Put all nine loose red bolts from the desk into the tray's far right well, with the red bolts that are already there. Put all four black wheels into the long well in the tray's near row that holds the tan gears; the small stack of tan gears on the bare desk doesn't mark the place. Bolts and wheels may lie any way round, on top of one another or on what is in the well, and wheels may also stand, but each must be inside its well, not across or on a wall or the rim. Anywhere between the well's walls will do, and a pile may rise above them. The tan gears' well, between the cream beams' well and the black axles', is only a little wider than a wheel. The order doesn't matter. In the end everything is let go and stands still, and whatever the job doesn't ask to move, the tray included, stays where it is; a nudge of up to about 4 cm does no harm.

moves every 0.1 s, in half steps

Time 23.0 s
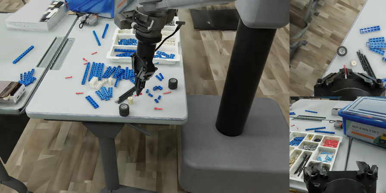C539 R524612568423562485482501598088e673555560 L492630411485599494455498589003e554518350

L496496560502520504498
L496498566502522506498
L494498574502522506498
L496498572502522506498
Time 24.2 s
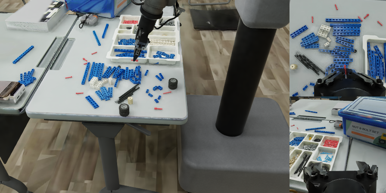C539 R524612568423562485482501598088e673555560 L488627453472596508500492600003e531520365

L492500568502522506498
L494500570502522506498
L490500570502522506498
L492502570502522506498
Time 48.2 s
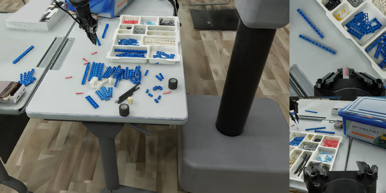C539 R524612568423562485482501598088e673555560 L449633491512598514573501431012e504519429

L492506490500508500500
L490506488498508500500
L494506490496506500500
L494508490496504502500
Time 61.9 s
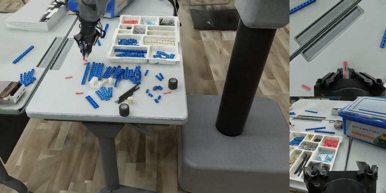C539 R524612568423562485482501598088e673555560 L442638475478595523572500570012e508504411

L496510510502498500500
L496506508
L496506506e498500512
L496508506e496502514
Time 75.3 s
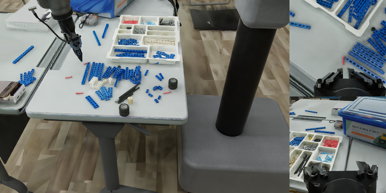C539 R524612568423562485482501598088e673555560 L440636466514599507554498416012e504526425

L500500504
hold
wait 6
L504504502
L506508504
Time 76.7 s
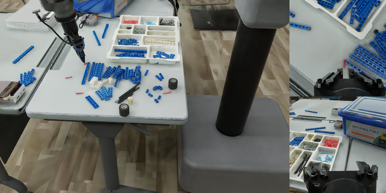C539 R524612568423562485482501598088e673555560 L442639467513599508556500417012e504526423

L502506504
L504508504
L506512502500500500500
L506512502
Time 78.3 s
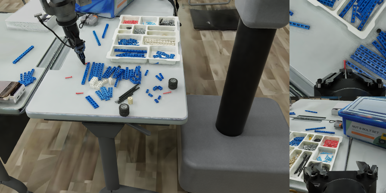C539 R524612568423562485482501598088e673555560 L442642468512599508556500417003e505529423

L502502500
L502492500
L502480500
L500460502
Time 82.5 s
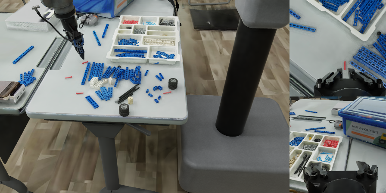C539 R524612568423562485482501598088e673555560 L441637470512599509556500417013e505528423

L506512502
L506512502498502498500
L506512502
L506514502
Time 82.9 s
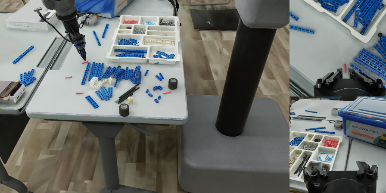C539 R524612568423562485482501598088e673555560 L442639471513599508555499417013e505530424

L502512498
L502512498
L500512498
L500512498
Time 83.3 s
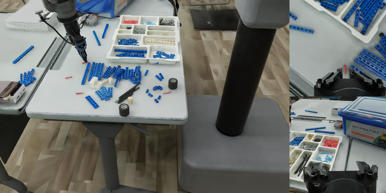C539 R524612568423562485482501598088e673555560 L442641471513599508555499417013e505531425

L500510496
L500508496
L500508498
L500510498
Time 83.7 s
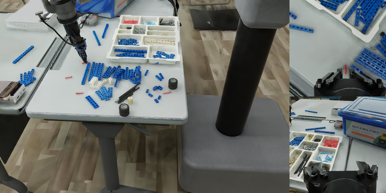C539 R524612568423562485482501598088e673555560 L442641471513599508555500417013e505531425

L500500500
L500500500
hold
hold
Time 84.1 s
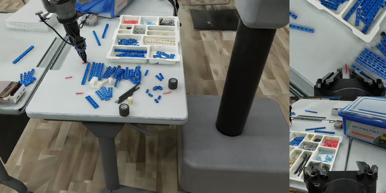C539 R524612568423562485482501598088e673555560 L442641471513599508555499417013e505531426

L500502498500500500486
L502504498500500500486
L500504498500500500493
hold
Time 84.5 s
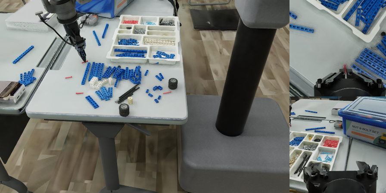C539 R524612568423562485482501598088e673555560 L442642471513599508555499417003e505531426

L500492498
L502482498
L500460500
L498444504
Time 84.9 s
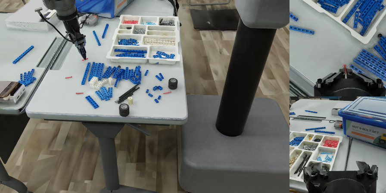C539 R524612568423562485482501598088e673555560 L443637471514599508555499417003e505529424

L502448512
L506458518
L506478512
L502490506
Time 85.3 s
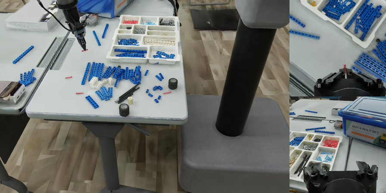C539 R524612568423562485482501598088e673555560 L443630474513599508555499417003e504524423

hold
hold
L498496498
L498496498
hold
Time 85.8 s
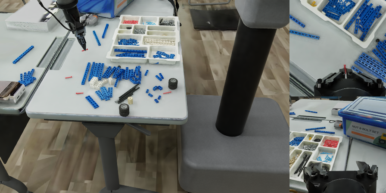C539 R524612568423562485482501598088e673555560 L443630474513599508555499417003e504524422

hold
hold
L508494514504492500498
L514486530506486498498
L524486546508482496498
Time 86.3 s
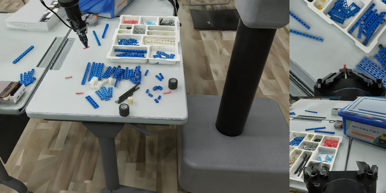C539 R524612568423562485482501598088e673555560 L445629477513598512562501421003e504523421

L528488558510478496498
L532494562510478496498
L532494562510476496498
L534496564510476496498
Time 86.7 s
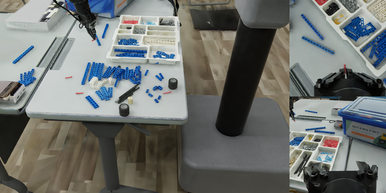C539 R524612568423562485482501598088e673555560 L451627489513597520574504433003e505522419

L534496562510478496498
L534498564510478496498
L536500562510476496498
L538504562510478496498
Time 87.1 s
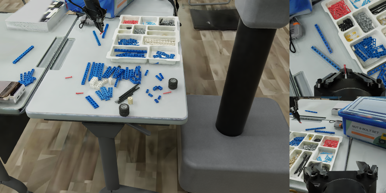C539 R524612568423562485482501598088e673555560 L456626501511595529585506448003e505522416

L538504562510478494498
L538504564510476494498
L536506562510476496498
L538506562510478496498
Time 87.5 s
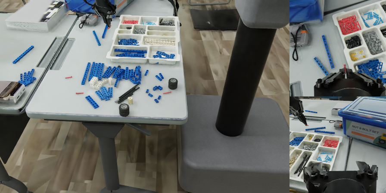C539 R524612568423562485482501598088e673555560 L463627516507592538594507468003e505526415

L538506562510478494498
L538508562510478494498e500514508
L538508564510476496498e498508512
L538512560508478496498
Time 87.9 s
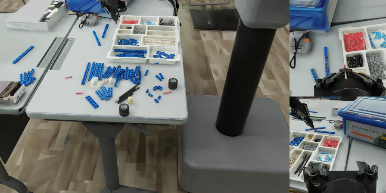C539 R524612568423562485482501598088e673555560 L469627529501589546599506486003e505530416

L540512560508478496498
L540516562510476494498
L542514566510478494498e500518524
L528510540506488496498e494488524
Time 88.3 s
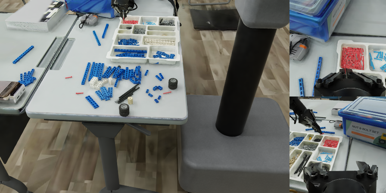C539 R524612568423562485482501598088e673555560 L476630541497586551600502503003e506536419

L520512528502492500498
L510514526504486500498
L526516534506488496498e498504520
L522512528504492496498e496486524
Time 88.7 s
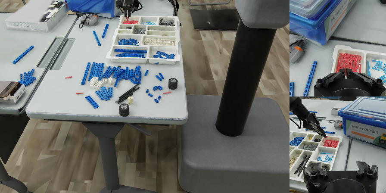C539 R524612568423562485482501598088e673555560 L479631546493584553599500512003e506537422

L508514514500494500498
L504514510502494500498
L508516510502494500498e496486516
L508514512504494500498e494474520
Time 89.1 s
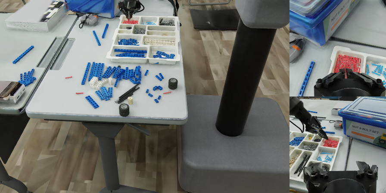C539 R524612568423562485482501598088e673555560 L480634549491583555598499517003e505535425

L506512506
L504514502500496500498
L506512508e498484520
L508510510502498498498e496476522
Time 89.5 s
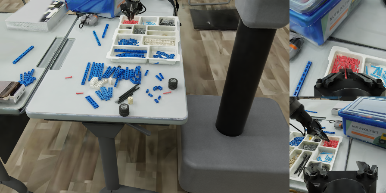C539 R524612568423562485482501598088e673555560 L482636551490583556598498520003e505533427

L498506502
L492502496
L496502498
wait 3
L498502500500500500514
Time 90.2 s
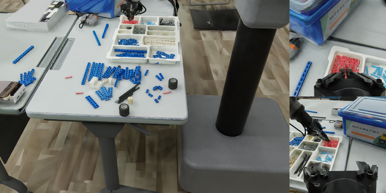C539 R524612568423562485482501598088e673555560 L481636551490583555598499520003e505531429

L498500500500500500510
L498500500500500500507
hold
hold
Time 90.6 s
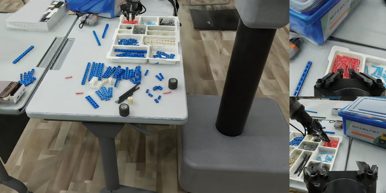C539 R524612568423562485482501598088e673555560 L481636550490583555598499520012e505531428

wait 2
L494486488498490500500
L490472478498482498500
L484466462500478496500
L478472448498474496500e500460464
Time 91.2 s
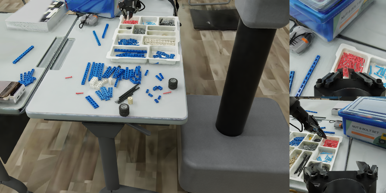C539 R524612568423562485482501598088e673555560 L478632546485584553595498531012e505530424

L476480438498472496500e500456466
L474482436496474496500
L474490432496472494500
L474488436498472496500
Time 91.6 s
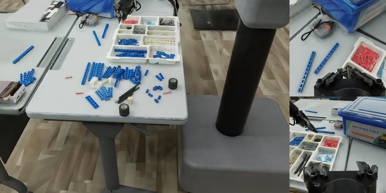C539 R524612568423562485482501598088e673555560 L471629531476586546584495553012e505523416

L476490438498472496500e506474468
L474490438498472496500e506470472
L472492434496472496500
L472496432498470496500
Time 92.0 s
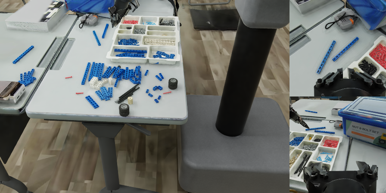C539 R524612568423562485482501598088e673555560 L464628517469587538571494571012e506520409

L474494438498472496500
L476494438498472496500
L472494438498472496500
L472496438498472496500e508486478
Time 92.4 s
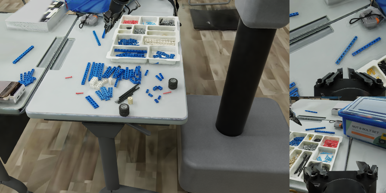C539 R524612568423562485482501598088e673555560 L459627504465589529554493584012e508519403

L470496438498470496500e506486480
L470498434498470496500
L470502432498470496500
L468500432498470496500
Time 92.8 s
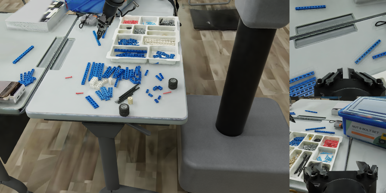C539 R524612568423562485482501598088e673555560 L452627490462591520534493594012e510518398

L470502436498470496500
L470504436498470496500
L470506436498472494500
L470506434498470494500
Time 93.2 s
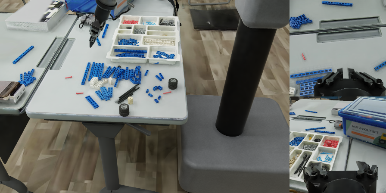C539 R524612568423562485482501598088e673555560 L446628477463592510513494599012e511519395

L468506432496470496500
L470508434496470496500
L470510434498470496500e506526486
L470512436498470496500e506530484
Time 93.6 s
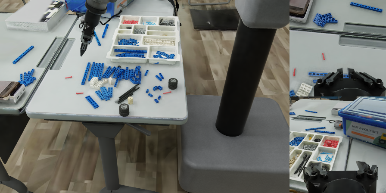C539 R524612568423562485482501598088e673555560 L440629463464593500491497600012e512521393

L484510462500482496500
L486510470500486498500
L486512466500482498500
L486514462498482496500
